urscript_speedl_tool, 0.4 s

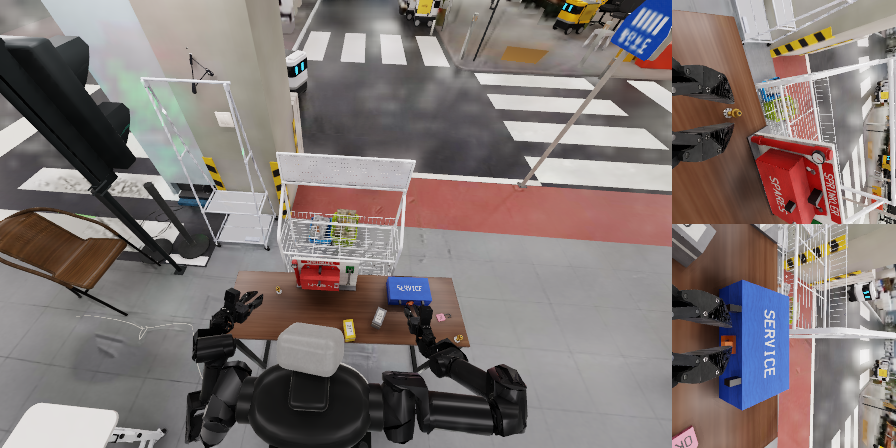R 379 1218 456, 3 56 83, 100 0 -3, 24. L -336 1111 466, 34 57 75, 91 0 -41, 25. Camera 1357, 1 79 62, 100 -1 0

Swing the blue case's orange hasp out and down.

speedl(in_tool([-0.027, 0.019, -0.009, -0.01, -0.03, 0.00]), a=5) # right
rq_move(189) # right
speedl(in_tool([0.000, 0.000, 0.000, 0.00, 0.00, 0.00]), a=5) # left
rq_move(187) # left
